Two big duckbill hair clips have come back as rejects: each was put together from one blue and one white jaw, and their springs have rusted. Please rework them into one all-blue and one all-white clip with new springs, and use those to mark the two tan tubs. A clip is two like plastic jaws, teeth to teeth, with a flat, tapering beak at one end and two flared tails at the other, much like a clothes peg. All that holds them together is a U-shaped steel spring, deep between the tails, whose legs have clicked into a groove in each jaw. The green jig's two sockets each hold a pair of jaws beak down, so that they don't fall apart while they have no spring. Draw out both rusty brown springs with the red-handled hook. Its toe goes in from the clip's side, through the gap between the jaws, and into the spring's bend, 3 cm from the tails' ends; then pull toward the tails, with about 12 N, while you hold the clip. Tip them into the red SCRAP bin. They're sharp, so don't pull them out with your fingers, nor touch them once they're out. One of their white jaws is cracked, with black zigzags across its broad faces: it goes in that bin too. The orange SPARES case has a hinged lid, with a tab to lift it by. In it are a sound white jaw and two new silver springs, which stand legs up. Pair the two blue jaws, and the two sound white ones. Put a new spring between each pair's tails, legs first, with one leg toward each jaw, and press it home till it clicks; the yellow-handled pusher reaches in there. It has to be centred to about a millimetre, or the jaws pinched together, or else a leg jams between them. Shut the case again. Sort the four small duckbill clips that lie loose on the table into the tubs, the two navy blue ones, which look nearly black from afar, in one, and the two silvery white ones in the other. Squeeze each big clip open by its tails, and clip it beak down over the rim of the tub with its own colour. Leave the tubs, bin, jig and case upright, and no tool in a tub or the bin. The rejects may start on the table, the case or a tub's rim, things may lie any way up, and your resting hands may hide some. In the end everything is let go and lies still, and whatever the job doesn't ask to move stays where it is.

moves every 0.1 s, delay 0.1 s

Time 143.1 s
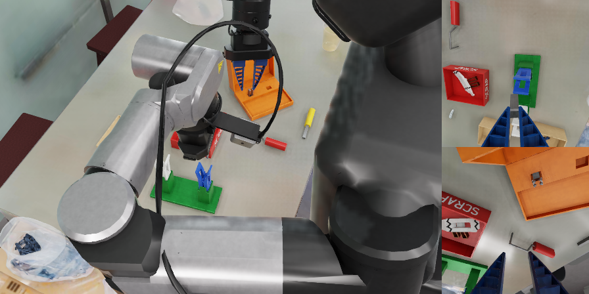C556 R520711435498595468598508517027e581624450 L493685369510599513477515404009e472613297

R508513514516493503500 L500520501491504507491e508481531
R507510509513494502500 L498519500495503505491
R505507505510495502500 L499518499496501503491
R504504503506498501500 L500510501
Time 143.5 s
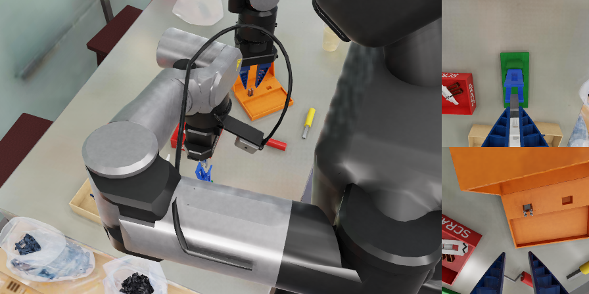C556 R522716442496599491596507528027e584621451 L493694369501600500472501404009e475608308

R504504504509497502500 L500503500e502484505
R503505508515494503500 Le502479504
R504504502509495502500 L497498499
R504504501508496501500
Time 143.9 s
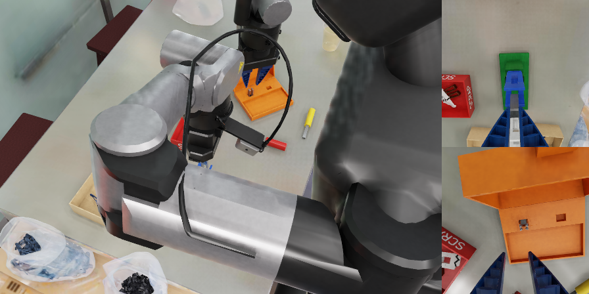C556 R523717444493600504594506533027e586620451 L493694369500600500472500404009e476605310

R504505506511496502500
R504505501510495502500 Le502488503
R504504499505497501500 Le503486504
R503504499506497501500 L498499500
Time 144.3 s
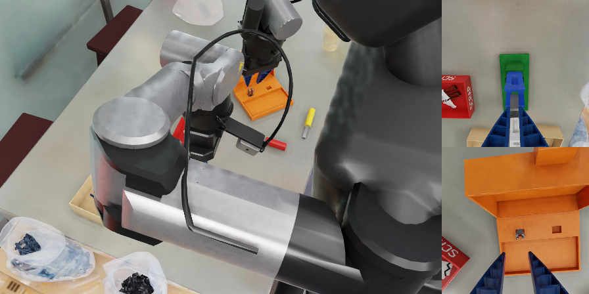C556 R524718446489598518592503540027e587621450 L493694369501600500472500404009e476603311

R502504503510497502500
R504505500510496502500
R504504499506497501500
R503503497 Le501494502
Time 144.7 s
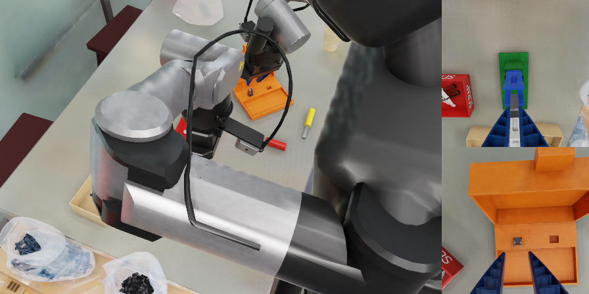C556 R524719448485594530590500544027e587623450 L493694369500600500472500404009e476601311

R501502499 Le501494502
hold
hold
hold
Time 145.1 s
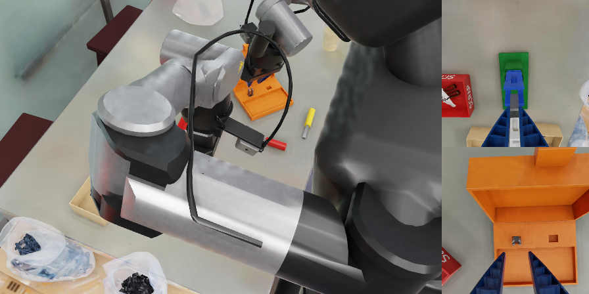C556 R524720447485594530590500544027e587624450 L493694369500600500472500404009e477600312

L500504500
L499508500
L499511500
L499511500500500501491
L500510500
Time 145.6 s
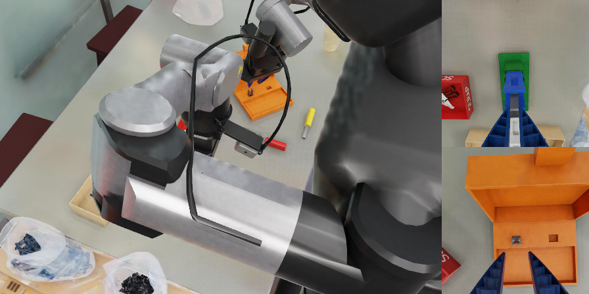C556 R524720447485594530590500544027e587624450 L493698370500600500472500404009e477602312

L500509500
L500510500
L500511499
L500511499
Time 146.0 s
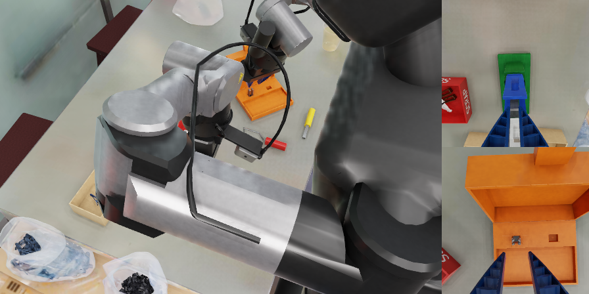C556 R524720447485594530590500544027e587624450 L493701370500600500471500404009e477604313

L500509499
L500507500
L500505500
L500505500
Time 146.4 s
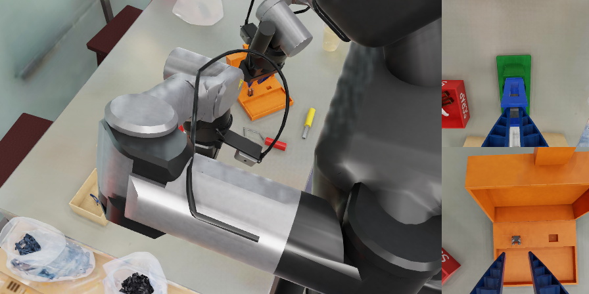C556 R524720447485594530590500544027e587624450 L493704370500600500472500404009e477606314

L500505500
L500507499
L500508499
L500509499
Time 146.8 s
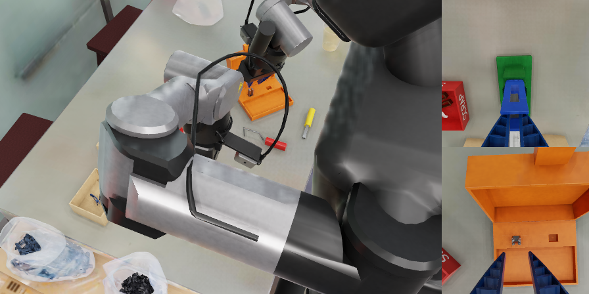C556 R524720447485594530590500544027e587624450 L493706370499600500471500404009e477607314

L500509499
L501508499
L501507499
L501507499
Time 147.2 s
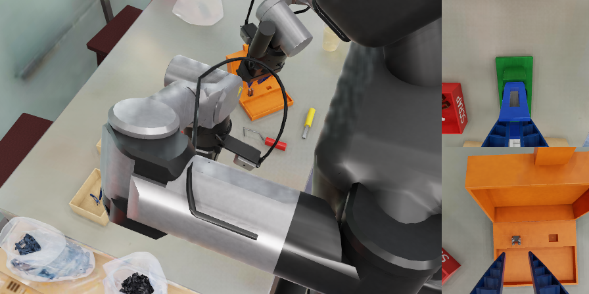C556 R524720447485594530590500544027e587624450 L492708370499600500472500404009e477608314

L501505498
L500504499
L501504498
L501504498
L500500500
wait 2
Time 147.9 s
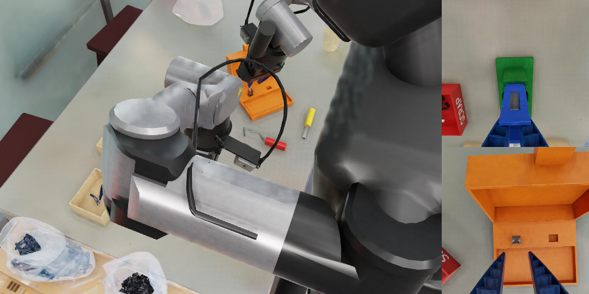C556 R524720447485594530590500544027e587624450 L492709370500600500472500404009e478609315

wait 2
R498514504 L500500500500500500514
R496526507 L500500500500500500510
R498528507 L500500500500500500507
R499517504
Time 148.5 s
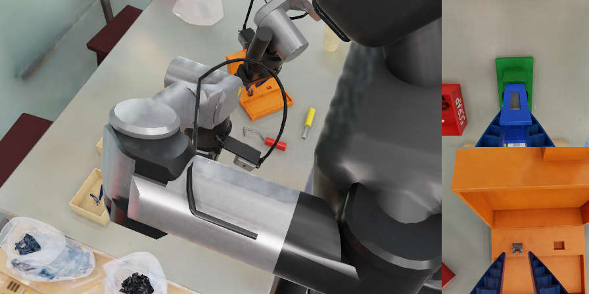C556 R523726449485594530590500544027e586628449 L492709370500600500472500404018e478609315

R500506502500500500474 L500493500
R500501500500499500474 L500487500
R500500500500500500487 L500484501
R500500500500500500489 L500487501
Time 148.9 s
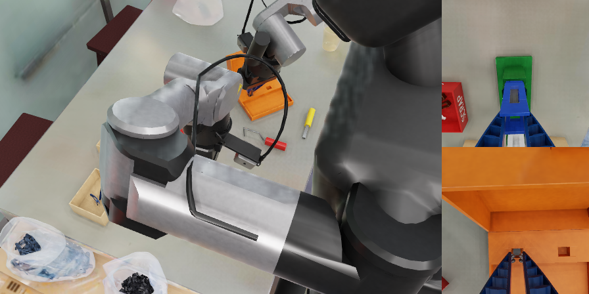C556 R523729450485594530590500544012e586630448 L493706370500600500472500404018e477607314

R500500500500500500489 L500490501
R500500500500500500489 L500492500
L500492500
L500493500
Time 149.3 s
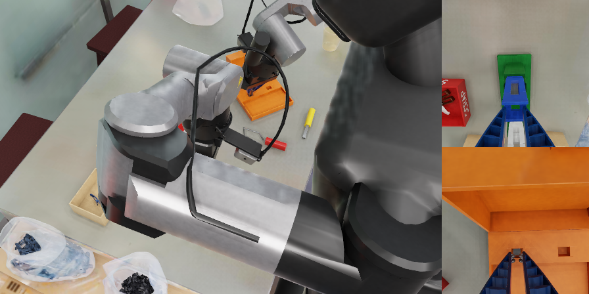C556 R523729450485594530590500544012e586630448 L492702370500600500472500404018e477605314

L500493500
R500500500 L500493500
L500495501
L500498500
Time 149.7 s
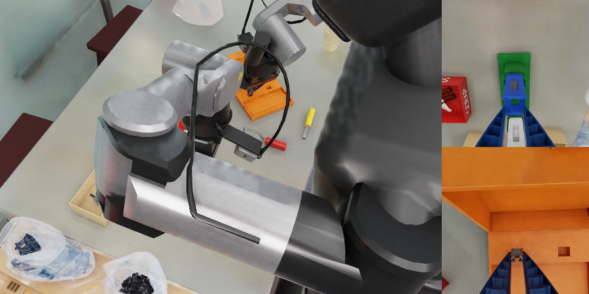C556 R523729450485594530590500544012e586630448 L492700370500600500472500404018e477603313

L500499500
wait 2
R500494501 L501484499505501499507
R500489501 L501469498510503498507
R500486501 L498462499512503498505
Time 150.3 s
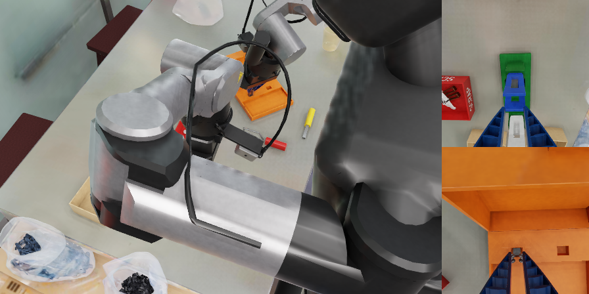C556 R523728450485594530590500544012e586629448 L493696369501600505470505405022e476601309

R499490501 L499475500508502499500
R496486494496500500490 L500474498511502498500
R495479488492501500490 L501465496516504497500
R490475483488502502490 L498463494519505497500e494498440
